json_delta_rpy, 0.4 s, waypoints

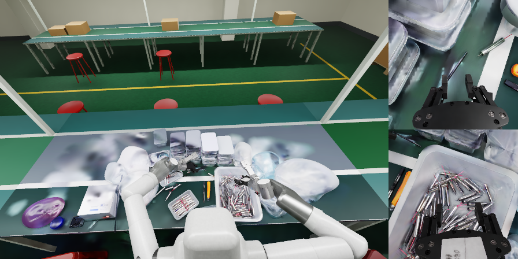R 420 -233 190, 62 23 -75, 35 -94 0, 50. L 588 36 60, 32 -67 -67, -90 -43 1, 28. Camera -68 36 1161, 69 1 -72, -2 -100 -3

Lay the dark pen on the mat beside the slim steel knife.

{"right": {"position": {"x": 0.0, "y": 0.0, "z": -0.1}, "rotation": {"roll": 0.0, "pitch": 0.0, "yaw": -0.1}, "grip": 0.71}, "left": {"position": {"x": 9.5, "y": 1.8, "z": -4.6}, "rotation": {"roll": -0.1, "pitch": -0.3, "yaw": -2.2}}}
